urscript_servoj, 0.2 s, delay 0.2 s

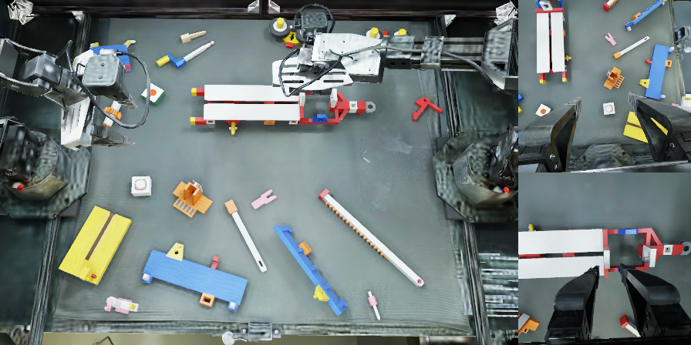R joints -16 9 12 -15 64 80, 152 -89 117, 26 3 -97, 2 -100 -2, 24. L joints -2 -46 36 1 62 -3, -1 224 266, -1 -60 -80, -100 0 1, 60. Camera -362 5 993, 35 0 -93, 1 -100 0
servoj([-0.2786, 0.1567, 0.2090, -0.2621, 1.1098, 1.3945]) # right
rq_move(151) # right
servoj([-0.0345, -0.8029, 0.6223, 0.0250, 1.0824, -0.0546]) # left
rq_move(0) # left

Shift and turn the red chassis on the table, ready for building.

servoj([-0.2897, 0.1907, 0.2136, -0.2559, 1.0807, 1.3866]) # right
rq_move(152) # right
